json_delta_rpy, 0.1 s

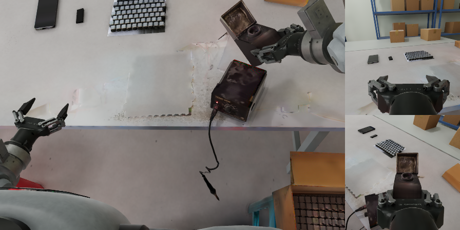R 538 -346 214, 60 40 -69, 65 -75 13, 68. L 421 231 129, 95 -13 -29, -15 -99 -4, 102. Camera 8 -219 856, 45 13 -88, 6 -99 -11

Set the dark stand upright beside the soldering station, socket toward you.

{"right": {"position": {"x": -0.2, "y": 7.4, "z": -0.1}, "rotation": {"roll": -0.8, "pitch": -0.4, "yaw": 3.8}, "grip": 0.27}}
